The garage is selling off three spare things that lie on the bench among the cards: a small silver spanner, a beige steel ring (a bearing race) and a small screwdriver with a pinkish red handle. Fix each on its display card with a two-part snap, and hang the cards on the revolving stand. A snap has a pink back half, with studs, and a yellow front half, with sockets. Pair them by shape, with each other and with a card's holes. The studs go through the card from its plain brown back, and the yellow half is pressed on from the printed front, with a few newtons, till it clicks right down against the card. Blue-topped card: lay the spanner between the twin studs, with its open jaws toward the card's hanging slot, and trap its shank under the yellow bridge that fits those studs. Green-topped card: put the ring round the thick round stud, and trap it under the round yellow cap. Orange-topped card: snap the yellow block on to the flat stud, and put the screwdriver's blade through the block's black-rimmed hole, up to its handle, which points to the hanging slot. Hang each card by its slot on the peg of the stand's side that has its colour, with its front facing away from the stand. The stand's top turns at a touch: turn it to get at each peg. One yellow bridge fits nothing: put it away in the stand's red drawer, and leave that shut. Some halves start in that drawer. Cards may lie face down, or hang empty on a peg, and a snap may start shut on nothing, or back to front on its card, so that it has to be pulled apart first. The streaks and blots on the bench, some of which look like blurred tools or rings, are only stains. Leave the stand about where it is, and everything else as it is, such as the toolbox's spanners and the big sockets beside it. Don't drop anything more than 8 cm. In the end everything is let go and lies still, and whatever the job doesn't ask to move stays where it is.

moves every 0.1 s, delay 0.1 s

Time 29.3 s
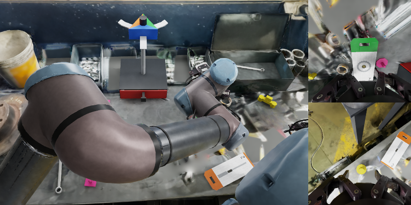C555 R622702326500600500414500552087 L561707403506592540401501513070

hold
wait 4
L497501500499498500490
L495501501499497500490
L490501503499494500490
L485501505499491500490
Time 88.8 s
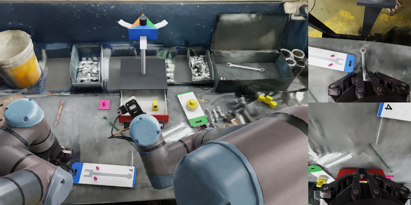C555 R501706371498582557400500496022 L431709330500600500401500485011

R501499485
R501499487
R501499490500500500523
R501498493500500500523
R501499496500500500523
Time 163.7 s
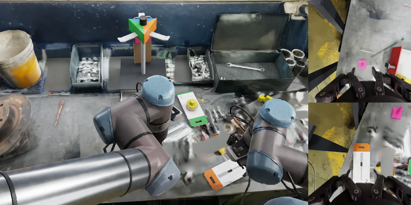C555 R580707332499600500455500589075 L509696339500600500472500596060

hold
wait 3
L496501505500498500500
L486502521500491500500
L469503544500481500500
L448505571500469500500
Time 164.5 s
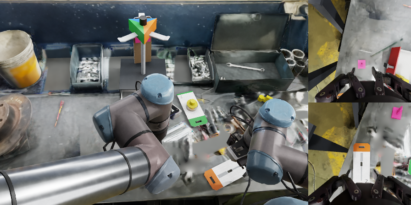C555 R580707332499600500455500589075 L508696341500600500469500595060

L422507594500458500500
L432507579500465500500
L411509589499458500500
L389511594499453500500
L407509575499461500500
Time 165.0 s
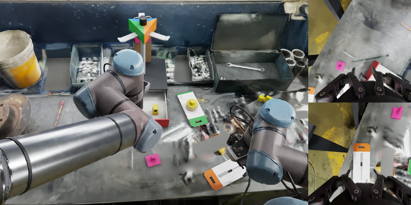C555 R580707332499600500455500589075 L488697364500600500438500578060

L385511579499455500500
L413509556500467501500
L392511559500462501500
L377513557500459501500
L398511544500467500500
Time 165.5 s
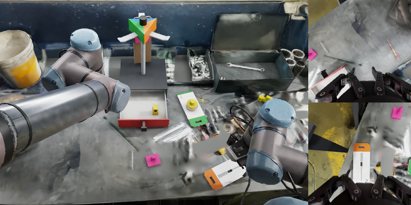C555 R580707332499600500455500589075 L457700385500600500411500546060

L392511539500466500500
L400511531500469500500
L417509523499474500500
L440507515499481500500
L463505508499488500500
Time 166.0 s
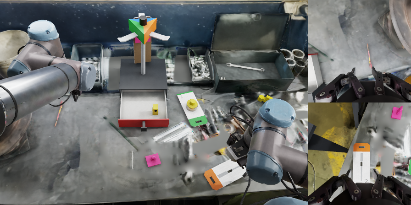C555 R580707332499600500455500589075 L426703396500600500401500513060

L481504504500494500500
L491503502
L496502501
L498502501
hold
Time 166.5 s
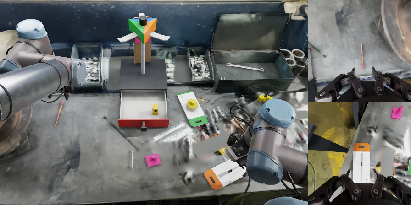C555 R580707332499600500455500589075 L419703398500600500400500506060

hold
hold
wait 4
R500502500500500500508
R501504501500500500508
R501509501500500500512
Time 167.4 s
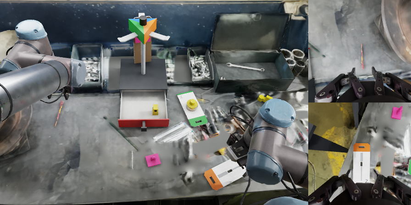C555 R580707332500600500455500589075 L419704398500600500400500506060

R500513501500500500513
R500515500500500500507
R500516500
R500515500
R500514499
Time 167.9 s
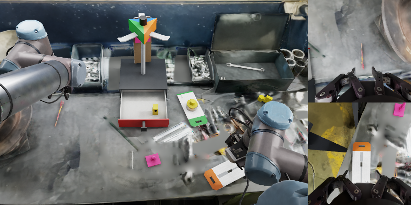C555 R580710332500600500455499589087 L419704398500600500400500506060

R500514499
R500512499
R500510499
R500509500
R500506500
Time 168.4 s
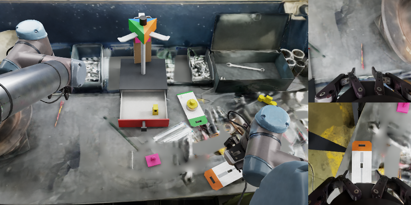C555 R580714332500600500455499589087 L419704397500600500400500506060

R500504500
R500503500
hold
R500501499500500500476
R500500499500500500476
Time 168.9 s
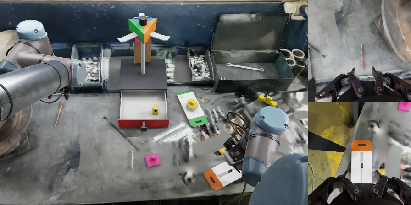C555 R581715332500600500455499589087 L419704397500600500400500506060

R500500499500500500476
hold
R500500500500500500487
R500499500500500500493
R500497501500500500493
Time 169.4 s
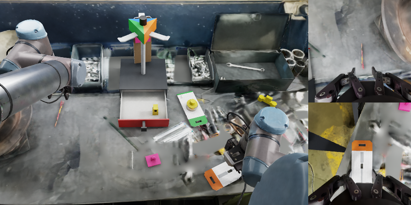C555 R580716332500600500455500589070 L419704398500600500400500506060

R500494501500500500493
R500490500500500500461
R500485501
R500485501
R500486501
R500489501
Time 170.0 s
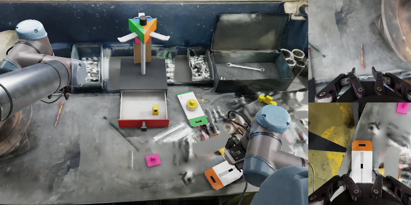C555 R580713332499600500455500589070 L419704398500600500400500506060

R500493501
R500496501
R500498501
hold
hold
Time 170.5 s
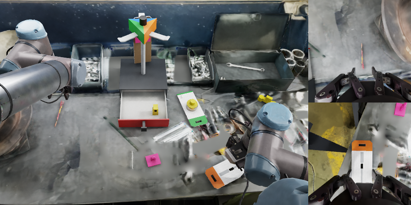C555 R580711332500600500455500589070 L419704398500600500400500506060

hold
R496499502
R486499504500502500490
R471498506499503500490
R452497508499505500490
R433495507499506500490
R417494505499507500490
R404493500499508500490
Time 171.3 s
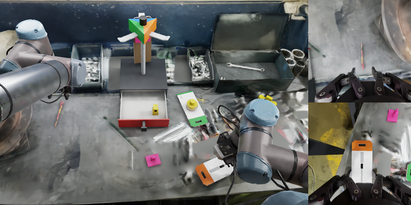C555 R570709334500600500459500591070 L419704398500600500400500506060

R396493493499508500490
R394493486499509500490
R397494479499508501490
R406495475499508501490
R420496474499507501490
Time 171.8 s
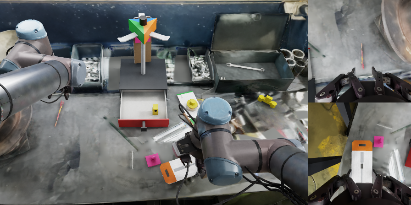C555 R540707331499600499466501594070 L419704398500600500400500506060

R440497478499505500490
R461498484499503500490
R477499490
R488500495
R495501497
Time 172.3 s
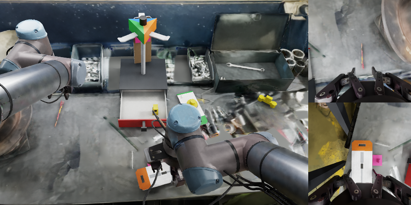C555 R523706325499600499471501596070 L419704398500600500400500506060

R498501499
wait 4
R499500502
R498500504
R496500510
R494500514
R492501519
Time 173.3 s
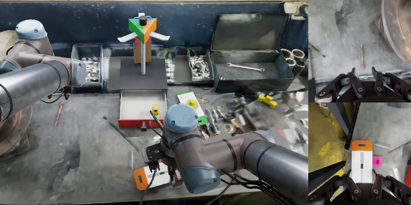C555 R522706325499600498471502596070 L419704398500600500400500506060

R491501521
R493501517
R493501517
R493501518
R494500515
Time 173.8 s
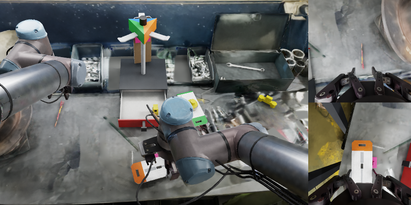C555 R520707330499600498471502596070 L419704398500600500400500506060

R493500516
R493500518
R494500514
R494501515
R493501517
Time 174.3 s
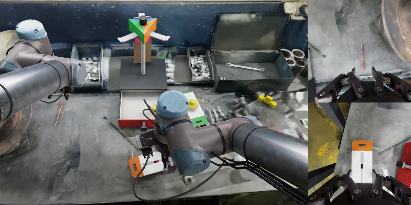C555 R517707335499600498471502596070 L419704398500600500400500506060

R493502516
R494504515
R496506511
R497507507
R498508504
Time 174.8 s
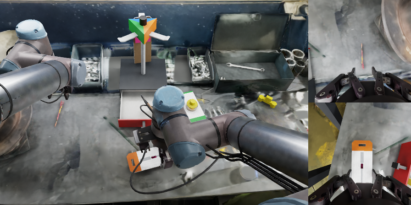C555 R516708340499600498471502596070 L419704398500600500400500506060

R499509502
R500510501
R500511500
R500513499
R500514499
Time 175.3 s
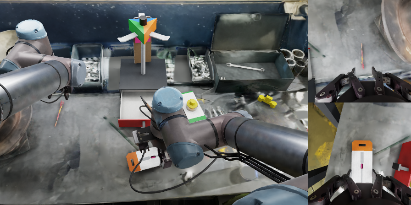C555 R515710341499600498471501596070 L419704398500600500400500506060

R500513499
R500512499
R500509499500500500518
R500506499500500500518
R501503499500500500518
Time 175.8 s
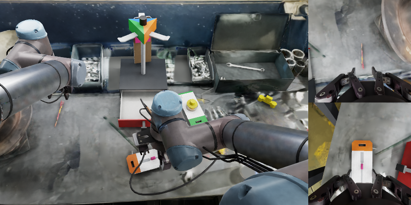C555 R515714340499600498471501596070 L419704398500600500400500506060

R501502499500500500518
R501499499500500500517
R501496500
R500491500
R500485500
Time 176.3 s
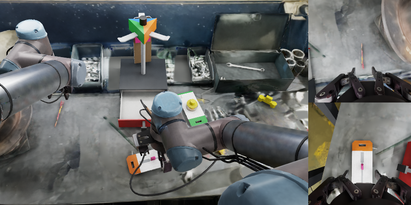C555 R515714340499600498471502596087 L419704398500600500400500506060

R500480501
R500477502501498500500
R500476504501493500500
R500476506501488500500
R500479507501486500500
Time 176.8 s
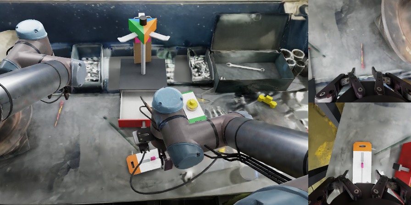C555 R515709340499600498469501595087 L419704398500600500400500506060

R500483508501485500500
R500488507501489500500
R500492505500492500500
R500494503500496500500
R500496502
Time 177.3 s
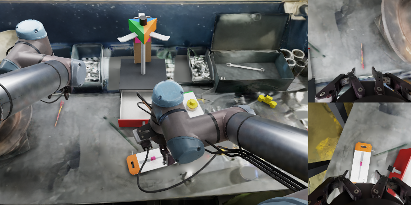C555 R515705342499600499457501590087 L419704398500600500400500506060

R500497502
R500497501
R500498501
hold
hold
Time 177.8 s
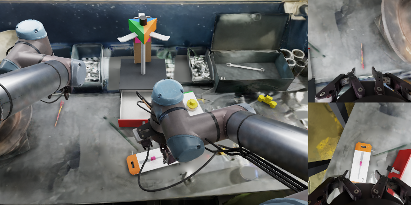C555 R515705342499600498456501590087 L419704398500600500400500506060

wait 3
R500500502500499500500
R500499506500495500500
R499498514500490500500
R498497523500484500500
R497495532500478500500
R497494540501472500500
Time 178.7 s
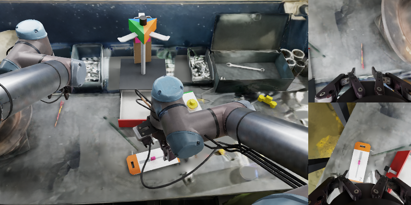C555 R515704345499600499450501587087 L419704398500600500400500506060

R496493547501467500500
R496493552501462500500
R497493556501459500500
R497493559500457500500
R498493560500456499500
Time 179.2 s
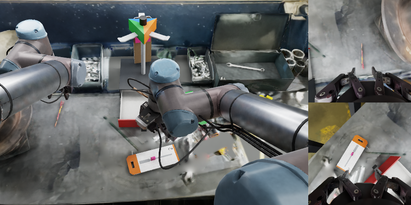C555 R513701359499600500424500565087 L419704398500600500400500506060

R498494559500457499500
R499495557500458499500
R499496553500460500500
R500497548500464500500
R500498541500468500500
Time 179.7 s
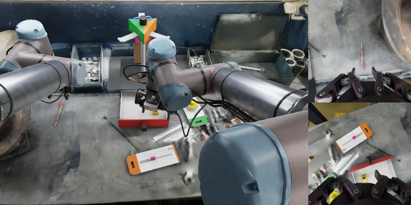C555 R512699377500600500403500526087 L419704398500600500400500506060

R500499533500474500500
R500499524500481500500
R500500515500488500500
R501501509500493500500
R501501504500496500500
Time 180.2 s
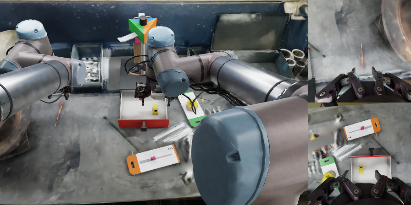C555 R511698386500600500400500501087 L419704398500600500400500506060

R501502502
hold
hold
hold
hold
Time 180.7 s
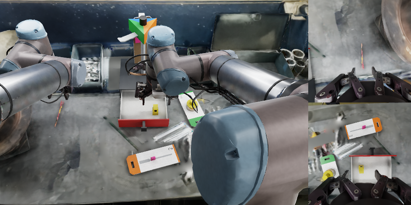C555 R512698387500600500400500498087 L419704398500600500400500506060

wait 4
R499501500500500500493
R499503500500500500493
R500507500500500500474
R500511500500499500474
R500515500500498500460
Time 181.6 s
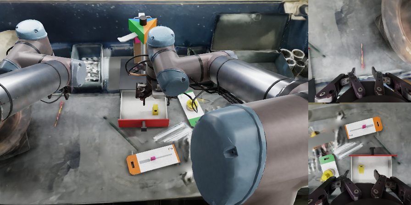C555 R512699387500600500400500498082 L419704398500600500400500506060

R500517499499498500462
R500517499499498500466
R500516499500498500474
R500514499500499500485
R500511499500499500493
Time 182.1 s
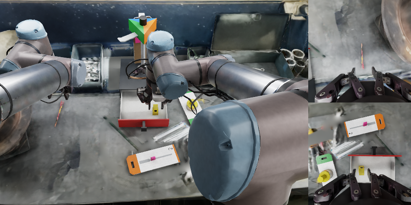C555 R512704388500600500400500496040 L419704398500600500400500506060

R500508499
R500505499
R500503498
R500502498
R500501498500500500464
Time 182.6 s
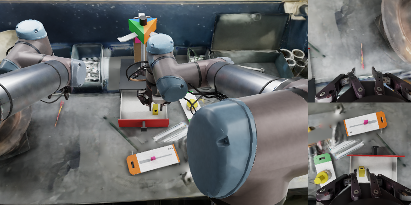C555 R512706388500600500400500496035 L419704398500600500400500506060

R500500499500500500464
R500500500500500500464
hold
R500499500500500500476
R500499500500500500481
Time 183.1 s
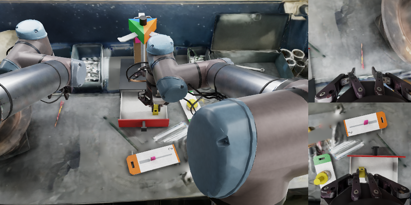C555 R512706387500600500400500496019 L419704398500600500400500506060

R500496500500500500481
R500493500500500500481
R500487500
R500482501500501500490
R499479498500506500490
R499478496500511500490
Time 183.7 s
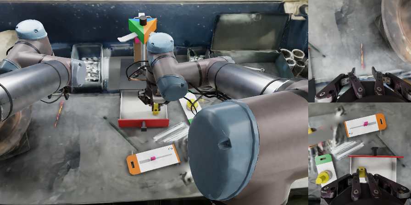C555 R512704387500600500400500496019 L419704398500600500400500506060

R499478493500518500490
R499478491500522500490
R499478489500526500490
R499479488500527500490
R498480486500528500490
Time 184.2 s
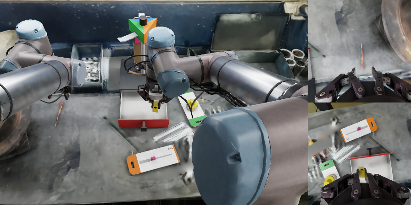C555 R512698385500600500401500514019 L419704398500600500400500506060

R498480486500529500490
R498483488500525500490
R499485489500522500490
R499490492500515500490
R499493495500509500490
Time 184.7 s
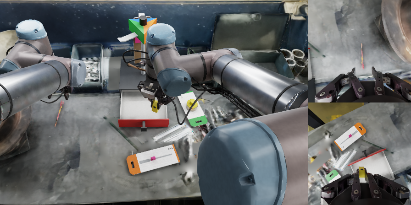C555 R511692381500600500408500540019 L419704398500600500400500506060

R499496497500505500490
R500498498
R500499499
hold
hold
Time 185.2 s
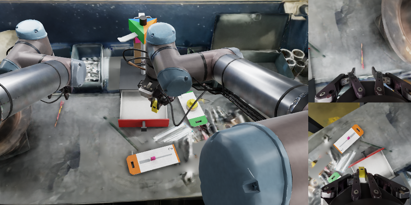C555 R511691380500600500411500546019 L419704398500600500400500506060

hold
R499500498500501500490
R498501493500504500490
R497503484500509500490
R495505474500516500490
R494507463501522500490
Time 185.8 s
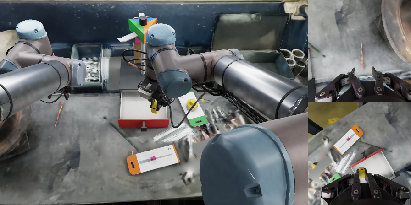C555 R511691378500600499413500549019 L419704398500600500400500506060

R493509454501527500490
R492511446501531500490
R493513440500534500490
R494514436500536500490
R495514435500536500490
